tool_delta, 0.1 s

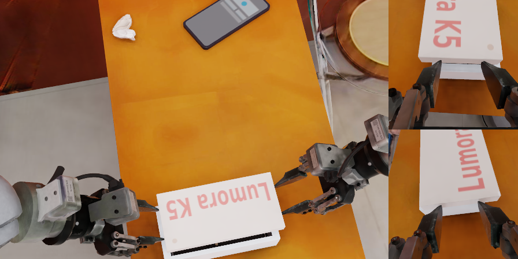R 144 848 260, -66 74 -13, -19 0 98, 44. L -61 846 217, 67 73 14, 22 0 -98, 47. Camera 925, 0 91 41, 100 0 0

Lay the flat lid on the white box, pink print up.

R515489502500503499501 L508510496500502501501
